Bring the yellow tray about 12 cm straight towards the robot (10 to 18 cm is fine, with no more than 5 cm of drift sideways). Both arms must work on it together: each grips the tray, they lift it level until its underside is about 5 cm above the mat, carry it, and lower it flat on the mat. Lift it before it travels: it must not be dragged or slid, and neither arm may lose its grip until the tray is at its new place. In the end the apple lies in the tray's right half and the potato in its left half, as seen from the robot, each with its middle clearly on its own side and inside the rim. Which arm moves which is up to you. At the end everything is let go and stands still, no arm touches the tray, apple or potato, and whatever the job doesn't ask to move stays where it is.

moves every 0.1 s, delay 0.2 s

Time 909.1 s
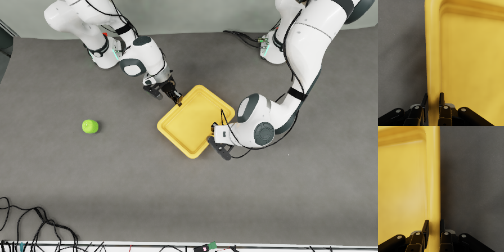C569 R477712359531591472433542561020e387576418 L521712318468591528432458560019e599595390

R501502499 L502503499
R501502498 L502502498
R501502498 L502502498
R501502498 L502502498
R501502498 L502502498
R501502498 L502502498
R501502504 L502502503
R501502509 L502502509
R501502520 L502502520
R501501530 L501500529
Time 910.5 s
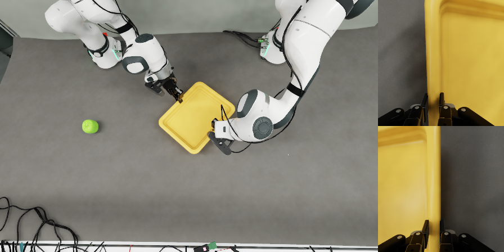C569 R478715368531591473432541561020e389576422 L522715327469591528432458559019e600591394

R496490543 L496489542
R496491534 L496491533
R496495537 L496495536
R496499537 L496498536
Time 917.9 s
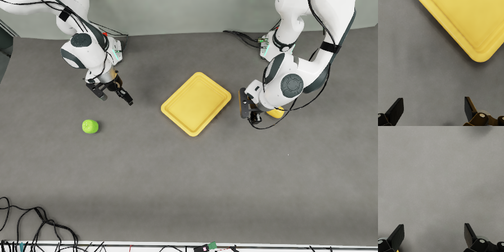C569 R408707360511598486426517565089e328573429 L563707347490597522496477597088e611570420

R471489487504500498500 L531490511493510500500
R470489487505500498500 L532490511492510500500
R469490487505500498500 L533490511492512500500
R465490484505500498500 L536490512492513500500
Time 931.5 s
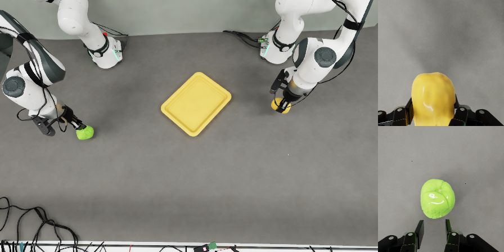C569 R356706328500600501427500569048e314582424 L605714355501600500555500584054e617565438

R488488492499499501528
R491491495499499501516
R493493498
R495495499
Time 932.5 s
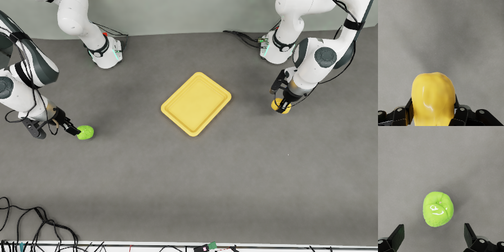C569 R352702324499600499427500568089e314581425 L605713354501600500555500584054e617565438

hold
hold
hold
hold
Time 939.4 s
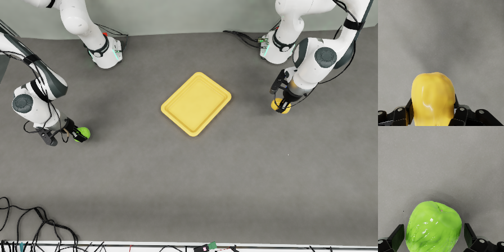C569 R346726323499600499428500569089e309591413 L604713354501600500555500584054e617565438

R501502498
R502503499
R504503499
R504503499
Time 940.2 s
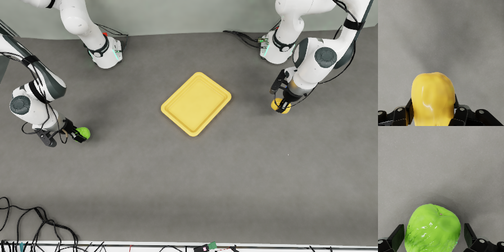C569 R346727323501600500427500568089e308592413 L604713354501600500555500584053e617565438

hold
hold
hold
hold
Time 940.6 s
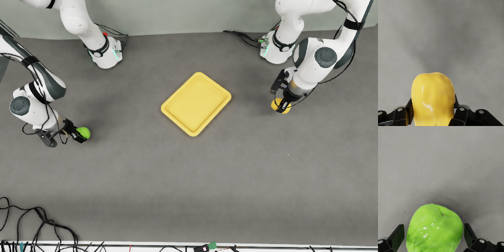C569 R346727322502600500427501568089e308593412 L604713354501600500555500584053e617565438

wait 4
R499499500500499501460
R499499500500499501460
R499499500500500501460
R499499501500500501460
R498500501500500501460
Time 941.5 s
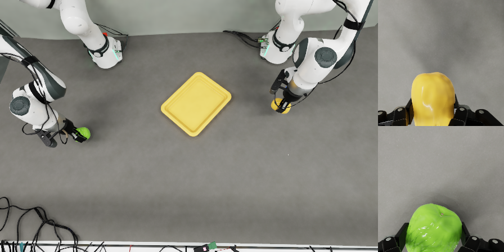C569 R346727322501600500427501568076e308593412 L604713354501600500555500584053e617565438

R499500501500500501460
R499500500500500501460
hold
hold
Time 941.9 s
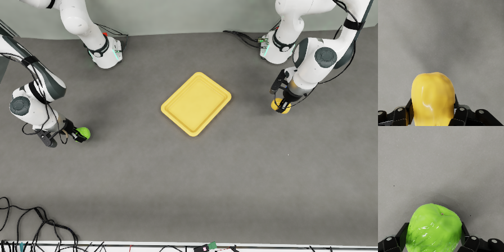C569 R346727322501600501427500568075e308593413 L604713354501600500555500584053e617565438

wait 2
R499494500
R499489500
R499477500
R498466501
R498461502
R497461503
R497468505
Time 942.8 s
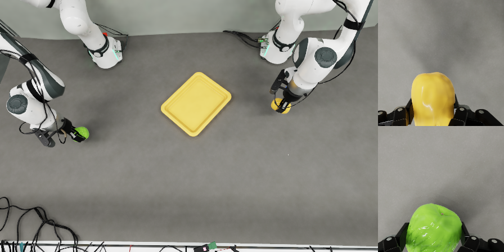C569 R347720321500600500426500568075e309591415 L604713354501600500555500584053e617565438

R499475507
R500482507
R501486508
R502491507
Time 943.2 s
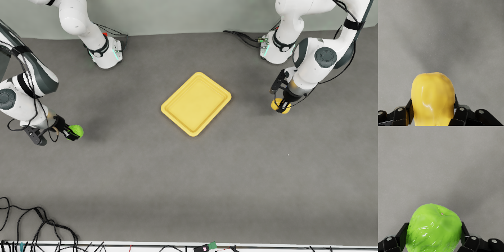C569 R346711321499600500426500568075e311587419 L604713354501600500555500584053e617565438

R502495507
R502497506
R502498506
R501497506
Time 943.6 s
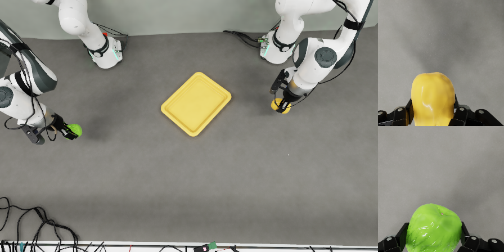C569 R346710321499600500426499568075e311586420 L604713354501600500555500584053e617565438

R501497506
R500497505
R500498503
hold
hold
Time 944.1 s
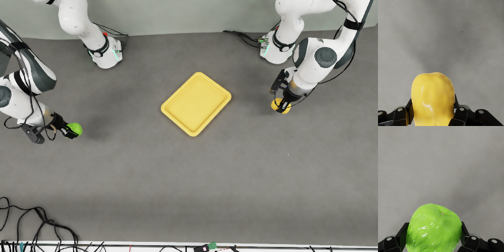C569 R346709322501600501427500568075e311585421 L604713354501600500555500584053e617565438

hold
hold
hold
hold
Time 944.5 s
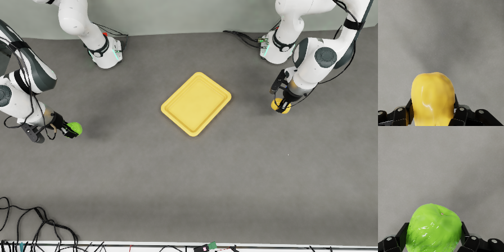C569 R346709323500600501427499568075e312585421 L604713354501600500555500584053e617565438

R508500500 L496500501
R515500502 L491500502500498500490
R528500506 L483500505500497500490
R539501509 L476500506500495500490
R537501509 L475500507500495500490
R540501509 L471500508500494500490
R542500509 L469500508500493500490
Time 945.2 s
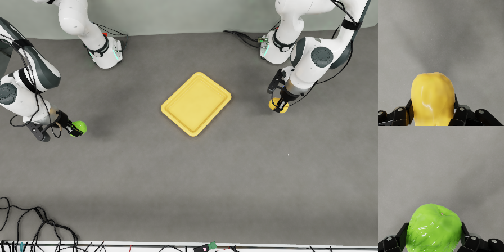C569 R355709325502600501425501566075e313584420 L600713355501600500554500584053e616565438

R545500510499503501490 L466500509500492500490
R534500507499503502490 L473500507500493500490
R534500507499503502490 L471500507500493500490
R536500507499503501490 L470500507500492500490
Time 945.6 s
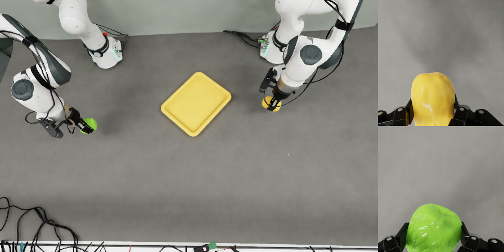C569 R367709329502600501425501566075e317582419 L591713358501600500550500587053e614565439

R543500508 L465499508500492501490
R535500506 L470499506500493501490
R536500506 L469499505500493501490
R538500507 L467499504500492500490
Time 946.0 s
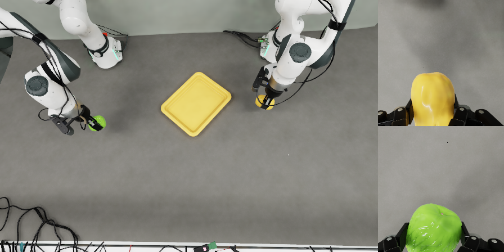C569 R379709332502600501425500566075e321581416 L583714361501600500545500589053e613565440

R544499508 L462499504500492500490
R535499506 L468499502500494500490
R537499506 L466500503501494500490
R538499506 L465502503501493500490
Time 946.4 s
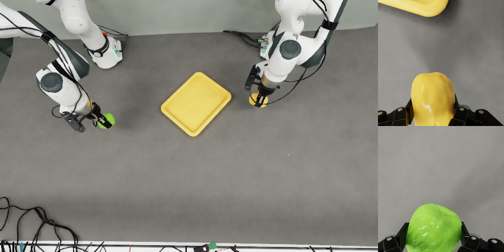C569 R390709336502600501425500566075e325580414 L574713363500600499540501592053e612565441

R544500508 L461503504501492500490
R535500505 L467504502501494500490
R536500505 L465505502502494500490
R538500504 L464507502502494500490
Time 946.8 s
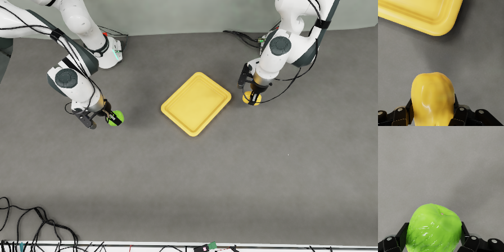C569 R401709339502600501425500566075e329580411 L567712365500600498535502594053e610565441

R543500505 L459508502502493500490
R535500501 L465509501502494500490
R537499501 L463509501502494500490
R539499501 L462510501502494500490
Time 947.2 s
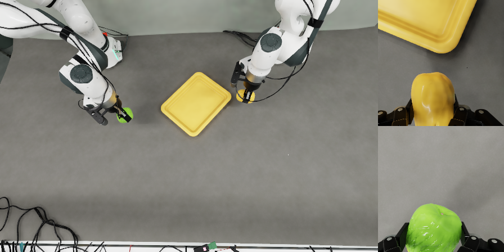C569 R412709343501600501425500566075e334580408 L559711367500600498530502595053e609565441

R544499503 L458509502502494500490
R536499501 L464509501502495500490
R538499502 L462509502502495500490
R540500502 L461510502502494500490
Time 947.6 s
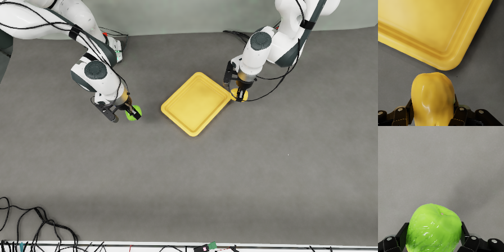C569 R424709346501600501425501566075e340580404 L550711370500600498525502597053e607566438

R544500504 L457510503502493500490
R536501503 L463510502502494500490
R539501505 L461510502502494500490
R541502506501502501490 L460510502502494500490
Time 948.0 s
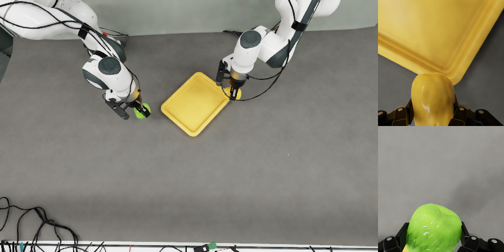C569 R434708348501600499425502566075e345581402 L543711371500600498520502598053e606567436

R546502507502503501490 L456509503502493500490
R538503506502503501490 L462509502502495500490
R541504507503503500490e510526468 L463511502502495500490
R544506508504503499490e508531464 L464514501502495500490
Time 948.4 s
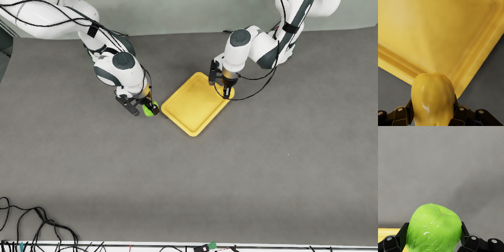C569 R444707350500600497425502566075e352581400 L534711373500600499516501599053e604568433

R550508508504503499490 L462515502502494500490
R542510505503502498490 L468514501502495500490
R544512505503502499490e508541458 L470517500502495501490
R544513505e511545457 L473520499501495500490
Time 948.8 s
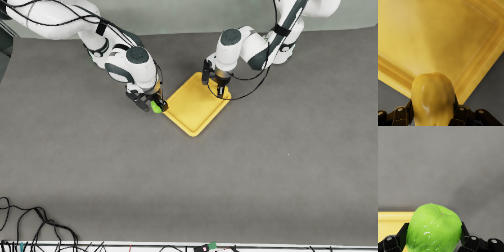C569 R456706354500600498425501567075e357585395 L526712375500600499511501599053e601569429

R550513506502502499490 L474523498501495500490
R543512505503502499490 L477521497501496501490
R543519505503502499490e506568448 L478524496501497501490
R542525504502503500490e499602435 L480526495
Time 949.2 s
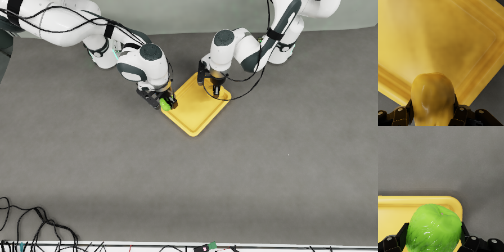C569 R466706357500600499425501566075e360592389 L523714377500600499509500600053e599571426

R539527504503504498490 L481524494
R539536506507505495490 L482526495
R532543503508505495490e496631449 L483525495
R524540503507505496490e498617463 L484522494
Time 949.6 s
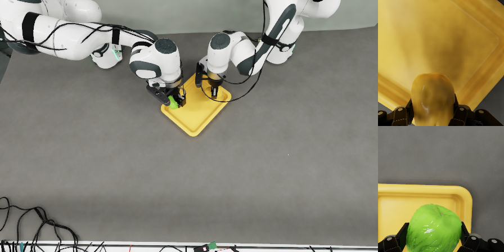C569 R473708358497600494424502564075e360608378 L522718377501600500508500600053e597573422

R521538506507506496490 L485522494
R517534506506506497490 L485521494
R512528504504505498490 L486519495
R509523504502504499490e505544495 L486519495
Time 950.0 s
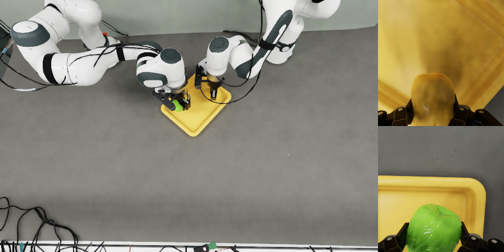C569 R477716358500600498424501565075e359630369 L521721377501600500508500600053e596574420

R508521504502504499490 L486518495
R506520502500504500490 L486517495
R505520501500504500490 L486518495
R505522502500504500490 L486518496
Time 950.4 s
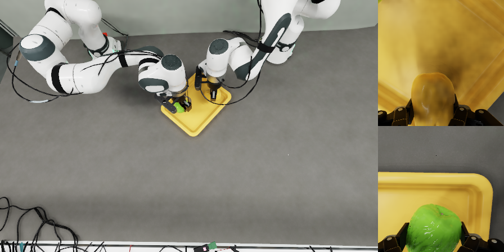C569 R478719359501600501424500565075e359638368 L521723377501600500508500600053e595575418

R506523504501504500490 L486518496
R506523504501504500490 L486518496
R506521505501504500490 L486516496
R506520505501503500490 L486514495
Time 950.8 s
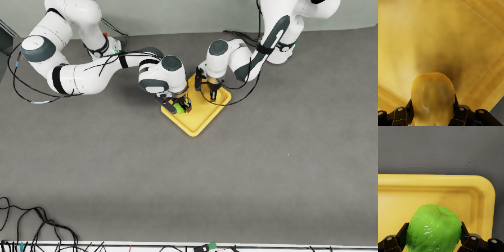C569 R478721358501600500424500566075e359640368 L521725377501600500508500600053e594576417

R506518505500503500490 L486513495
R505517504500503500490 L486513495
R505516504500503500490 L488513497
R505516504500503501490 L492512500
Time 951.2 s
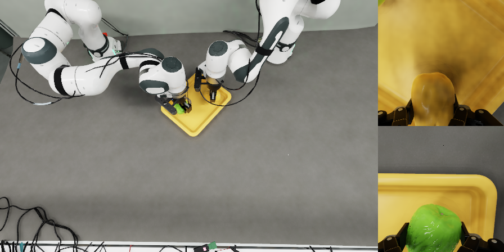C569 R478722358501600500425500566075e359642368 L520726376500600499508501600053e593577416

R506515506501503500490 L496508501
R507512509503502499490e505519500 L499503501
R507508509504502499490e503511500 L502501501
R504504503 L503501502
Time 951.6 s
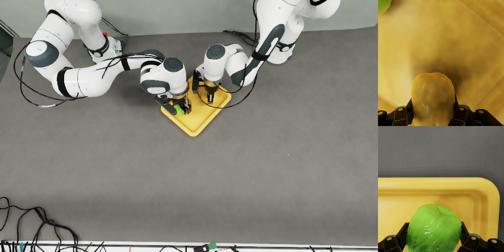C569 R479725358500600499426501567075e359645368 L517728375499600500506500600053e592579413

Re501496500 L503501502
R501497500e500491500 L503500502
R500498501e500486500 L503500502
R499498500e500483499 L503500502
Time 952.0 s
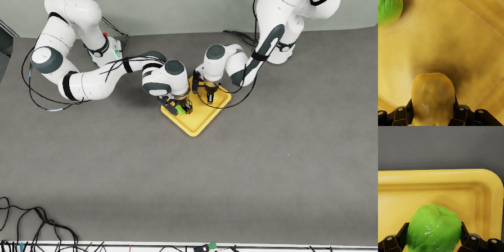C569 R480726359501600502427499568075e360650368 L517728375499600500507500600053e592579413

R498498500e500482499 L503500502
R498498500e500482499 L503500502
R498498499e499482499 L503500502
R498498499e499482499 L503500502
R497498499e499482499 L503500502
R497499500e499483499 L503500502
R497499500e499484500 L502500502
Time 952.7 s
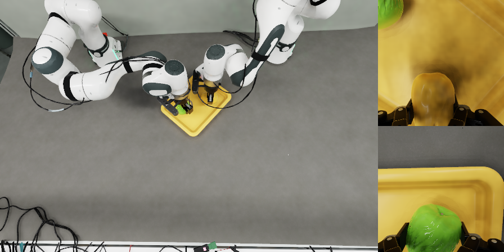C569 R480726359501600501427500568075e360650368 L517728375499600500507500600053e592579413

R498499500e499487500 L502500502
Re499490500 L502500502
Re499493500 L502500501
R500501502e499494500 L502500501
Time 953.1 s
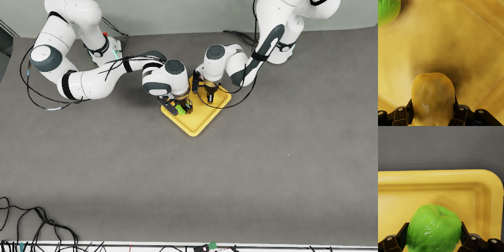C569 R479725359500600500427500568075e360648368 L517728375499600500507500600052e592579413

R500501502e499494500 L502500501
Re499494500 L502500501
Re499494500 L502500501
R500499501500500499514 L502498501500500500533
R500498501500500499514 L502497501500500500533
R500497501500500499514e499491500 L502496501500500500533
